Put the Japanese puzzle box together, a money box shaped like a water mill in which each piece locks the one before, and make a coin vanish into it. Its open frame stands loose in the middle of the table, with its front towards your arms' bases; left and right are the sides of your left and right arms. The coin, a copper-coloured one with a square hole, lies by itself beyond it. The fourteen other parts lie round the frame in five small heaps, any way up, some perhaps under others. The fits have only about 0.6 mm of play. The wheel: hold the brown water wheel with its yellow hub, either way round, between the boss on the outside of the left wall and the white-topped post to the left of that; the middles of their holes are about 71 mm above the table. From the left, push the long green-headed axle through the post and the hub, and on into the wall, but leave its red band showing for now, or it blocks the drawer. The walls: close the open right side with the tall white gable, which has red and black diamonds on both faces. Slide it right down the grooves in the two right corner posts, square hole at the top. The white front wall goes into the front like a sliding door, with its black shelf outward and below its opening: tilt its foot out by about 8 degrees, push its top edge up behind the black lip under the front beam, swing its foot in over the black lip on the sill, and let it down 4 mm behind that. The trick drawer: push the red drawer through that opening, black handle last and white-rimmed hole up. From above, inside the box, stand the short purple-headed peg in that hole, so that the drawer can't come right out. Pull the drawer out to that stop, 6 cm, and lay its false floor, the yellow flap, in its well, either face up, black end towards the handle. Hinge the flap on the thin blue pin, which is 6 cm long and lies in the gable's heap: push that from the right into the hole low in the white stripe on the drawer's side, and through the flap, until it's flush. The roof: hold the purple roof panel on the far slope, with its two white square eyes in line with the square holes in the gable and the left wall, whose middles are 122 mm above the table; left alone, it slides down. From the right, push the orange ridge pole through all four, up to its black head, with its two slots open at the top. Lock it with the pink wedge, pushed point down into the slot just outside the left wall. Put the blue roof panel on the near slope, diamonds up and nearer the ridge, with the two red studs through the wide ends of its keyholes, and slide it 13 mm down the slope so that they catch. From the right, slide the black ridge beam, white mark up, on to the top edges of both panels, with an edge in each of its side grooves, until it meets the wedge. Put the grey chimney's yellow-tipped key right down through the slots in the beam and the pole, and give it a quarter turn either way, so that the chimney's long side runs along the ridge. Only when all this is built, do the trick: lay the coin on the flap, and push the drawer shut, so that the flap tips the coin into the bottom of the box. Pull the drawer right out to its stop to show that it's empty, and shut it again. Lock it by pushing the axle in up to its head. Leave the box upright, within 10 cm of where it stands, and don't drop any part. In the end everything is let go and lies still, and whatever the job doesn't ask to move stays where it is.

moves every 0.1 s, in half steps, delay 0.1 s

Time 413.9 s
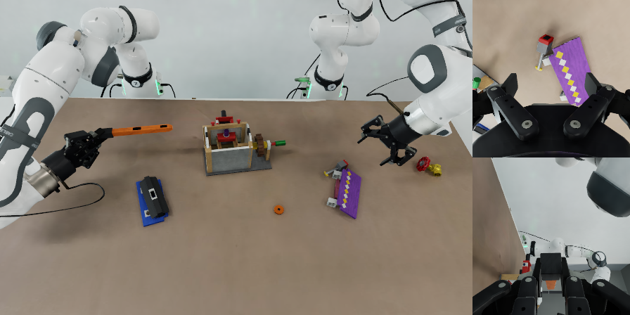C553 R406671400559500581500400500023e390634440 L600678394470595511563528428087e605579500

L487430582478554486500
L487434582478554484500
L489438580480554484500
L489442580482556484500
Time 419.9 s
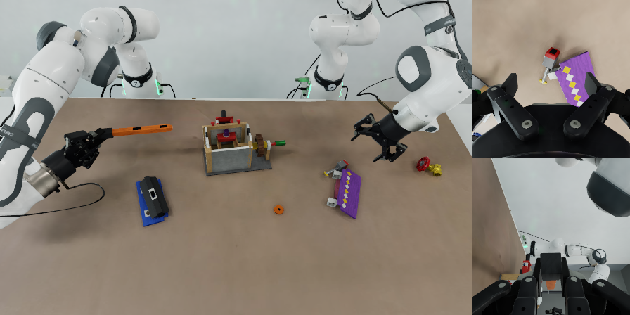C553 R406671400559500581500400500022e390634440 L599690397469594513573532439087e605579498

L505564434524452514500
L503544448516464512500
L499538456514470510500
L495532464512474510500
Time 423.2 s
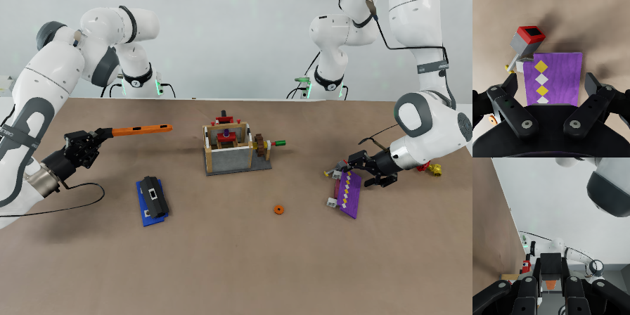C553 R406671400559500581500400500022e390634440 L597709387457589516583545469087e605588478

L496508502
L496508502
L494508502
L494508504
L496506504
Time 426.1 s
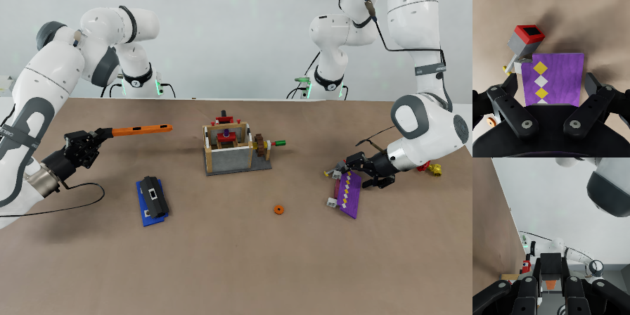C553 R406671400559500581500400500022e390634440 L596710388458589516583545469087e605588478

L500500502500500500460
L500504504500500500460
L498512504502502500460
L500516504502502500460
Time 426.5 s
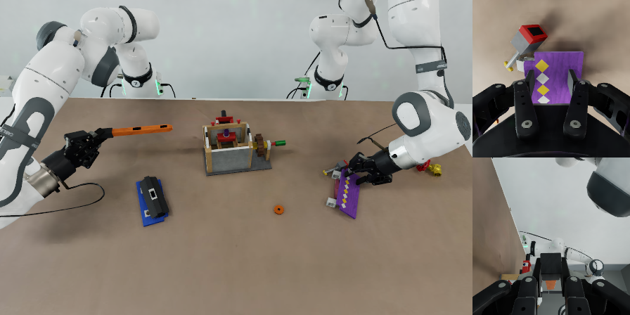C553 R406671400559500581500400500022e390634440 L596708387457589514583545469033e605587479

L500514504502502498467
L498516504502502498483
L498516502502502498492
L502516502
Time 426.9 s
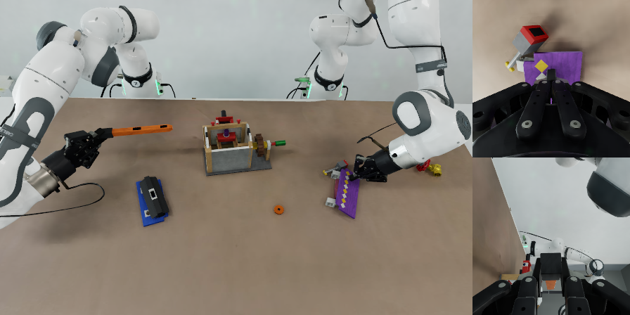C553 R406671400559500581500400500022e390634440 L596708388457589514583546468000e605587479

L502516502
L502516502
L502516502
L502516502
L502516502
L502516502
L502516502
L502516502
L502516502
L502516502
L502516502
L502516502
L502516502
L502516502
L502506500
L500496500500502500500
L500496500500502500540
L500496500500500500540
L500496500500500500540
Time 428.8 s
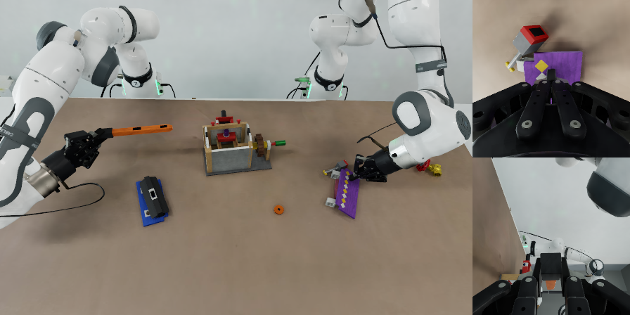C553 R406671400559500581500400500022e390634440 L596708388457589514583546468014e605587479

L500496500500500500540
L500496498500500500540
L502494496500500500540
L502494496500500500534
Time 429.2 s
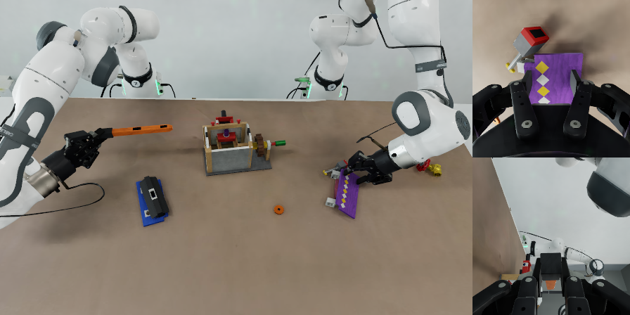C553 R406671400559500581500400500022e390634440 L595708388457589515583546468060e605587479

L502494496500500500521
L502494496500500500508
L502494496
L502496496
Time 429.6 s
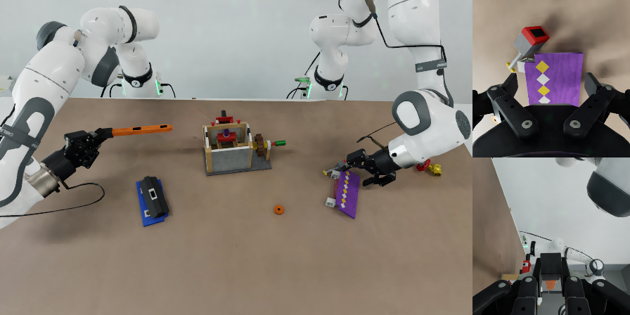C553 R406671400559500581500400500022e390634440 L595708388457589514583546468087e605587480

hold
hold
hold
hold
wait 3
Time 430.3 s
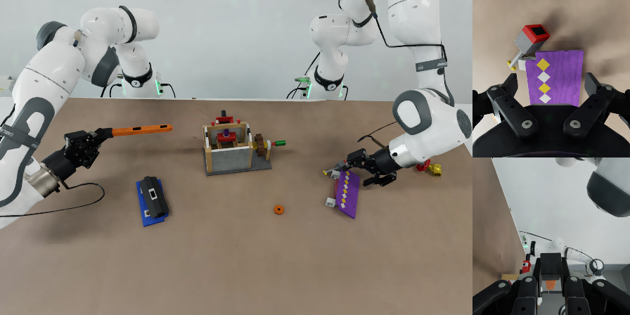C553 R406671400559500581500400500022e390634440 L595707387457589514583546468087e605587480

L512484498
L520464494
L526444494498506498500
L530432500494510496500
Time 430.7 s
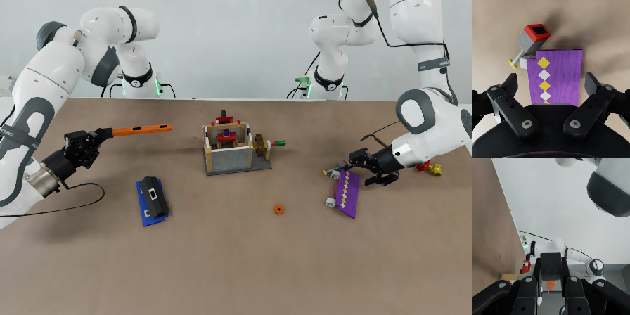C553 R406671400559500581500400500022e390634440 L597704387456589515582546468087e606586481

L520428518486522492500
L507430534480534492500
L497430550476544490500
L491432562474548490500
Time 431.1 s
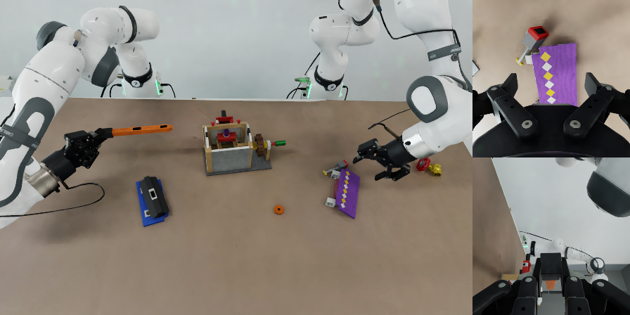C553 R406671400559500581500400500022e390634440 L601693387461591513579541454087e606583487

L485430570474550488500
L483428576474550488500
L483426578476550488500
L483426580476552488500
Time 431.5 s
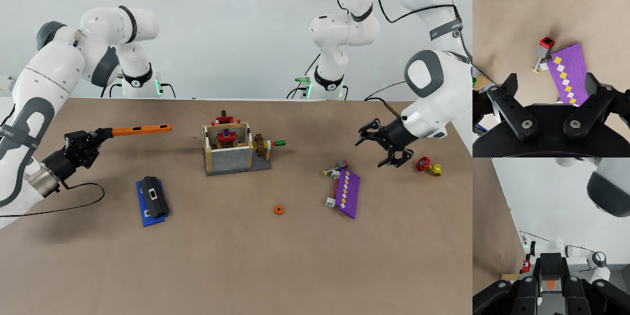C553 R406671400559500581500400500022e390634440 L600682394469594511567530432087e605579499

L483426578478552488500
L483428578478552488500
L483432576478552488500
L485434576480554486500
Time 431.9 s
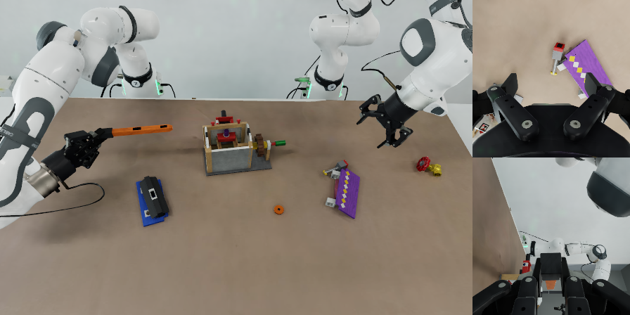C553 R406671400559500581500400500022e390634440 L598669403477597508549519415087e605576514

L485440576482554486500
L485444574482554486500
L485452572482554486500
L487460570484554486500
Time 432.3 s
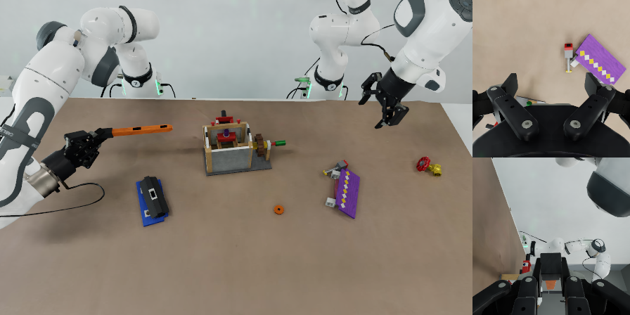C553 R406671400559500581500400500022e390634440 L597659412485599506526509404087e605576526

L487472564486550486500
L489484556488544486500
L489492546490538488500
L491500536492530492500
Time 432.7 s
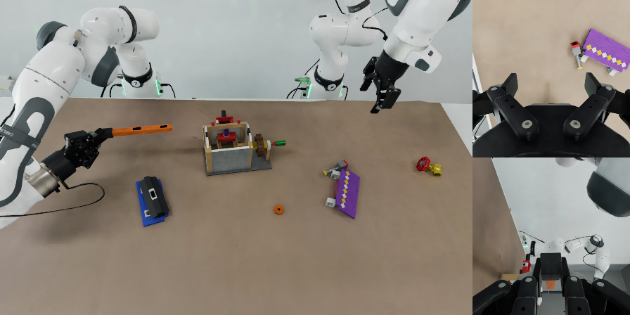C553 R406671400559500581500400500022e390634440 L596654419493600503505503400087e606577535

L492504532494528492500
L494506532494528492500
L492506532494530490500
L491504534494530490500
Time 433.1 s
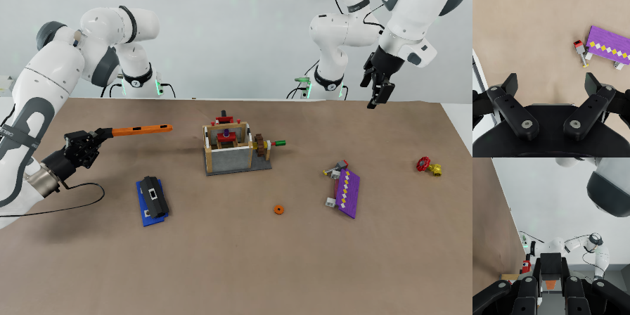C553 R406671400559500581500400500022e390634440 L596653421496600502493502400087e607578539

L492504530494524492500
L494504524494518494500
L496506520494512496500
L496508516496508498500
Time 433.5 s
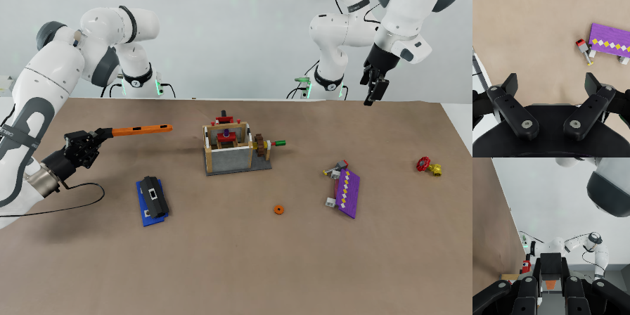C553 R406671400559500581500400500022e390634440 L595653423499600501486501401087e607578542

L496508514496508498500
L494508512496508498500
L494506510496506498500
L496504504
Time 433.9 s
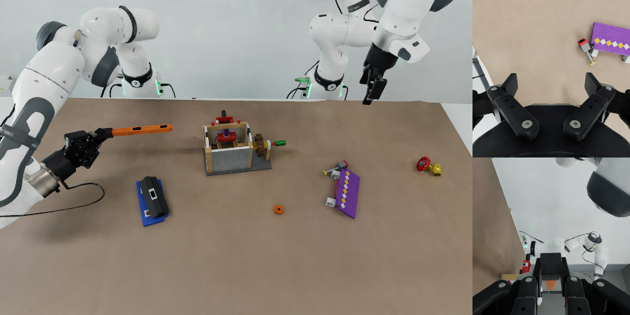C553 R406671400559500581500400500022e390634440 L595654425500600501484501401087e608579543

hold
hold
hold
hold
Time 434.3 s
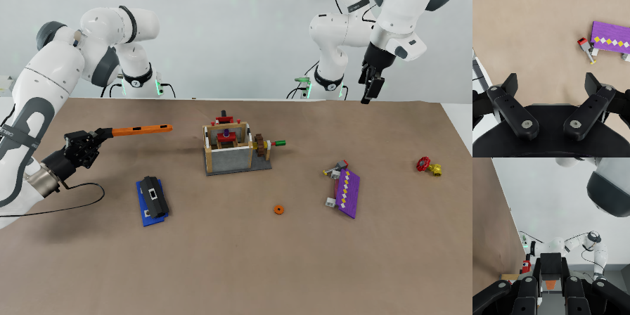C553 R406671400559500581500400500022e390634440 L595654425500600499483499402087e608579545

hold
hold
L500500482502484506500
L501502468506470510500
L501508452508456514500
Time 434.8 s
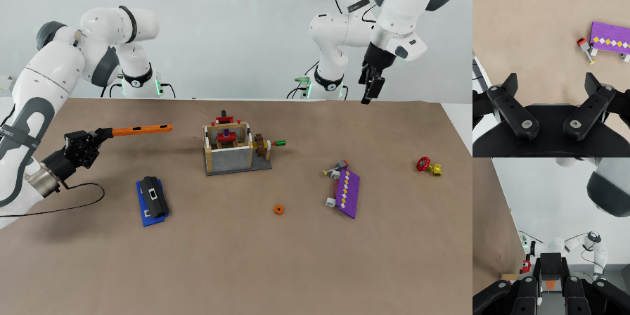C553 R406671400559500581500400500022e390634440 L595654425499600499486499401087e608579544

L499514438512450518500
L497524424514446520500
L497534416516444520500
L495544412518444518500
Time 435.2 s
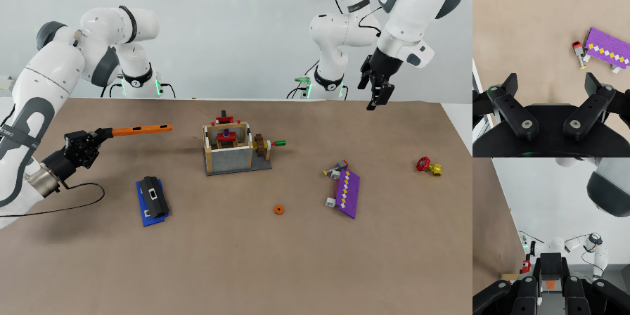C553 R406671400559500581500400500022e390634440 L596657418492600501510501400087e607577537

L495552412518444518500
L495558410520444518500
L497562410520444518500
L497566410520446518500
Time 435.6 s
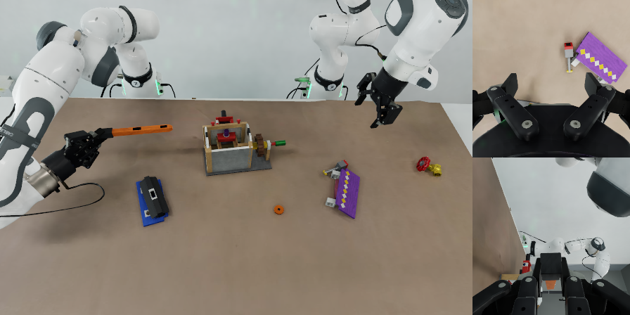C553 R406671400559500581500400500022e390634440 L595665408484599504534510407087e605576523

L499570410520446518500
L497552428516460514500
L499554428518460514500
L497556426518456514500
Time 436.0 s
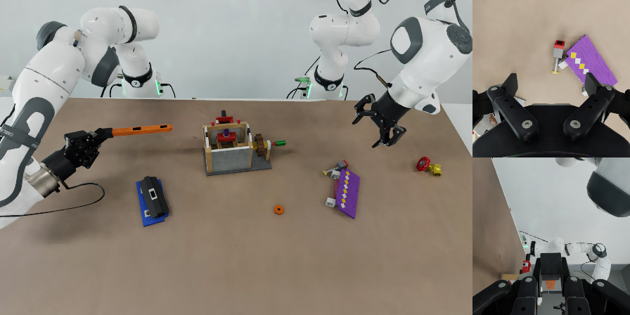C553 R406671400559500581500400500022e390634440 L596675400478597508552518416087e605576510

L497544436516462512500
L499554432518462512500
L499562426520458514500
L499550436516464512500
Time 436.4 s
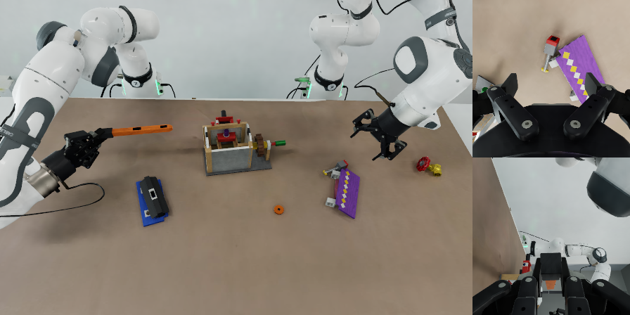C553 R406671400559500581500400500022e390634440 L595681394473596510563525427087e604578501

L501560430518460512500
L499566426520456512500
L499570422524450514500
L499574420526452514500
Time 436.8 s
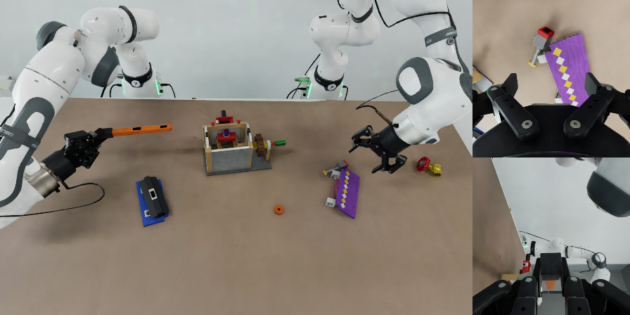C553 R406671400559500581500400500022e390634440 L595690387467594512575534444087e604582489

L501558434522462512500
L497554444520468510500
L491546454518472510500
L489540462516474512500
